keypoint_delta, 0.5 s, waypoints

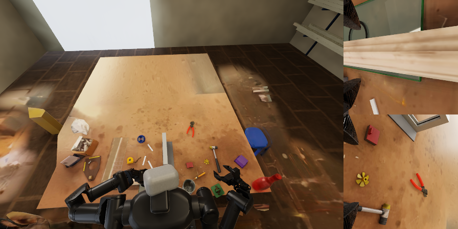R 370 1121 342, -37 56 74, 90 3 43, 92. L -201 1264 291, 50 87 4, -8 0 100, 80. Camera 1307, 0 78 63, 100 1 0

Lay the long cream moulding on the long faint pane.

L511527503501501495500500504
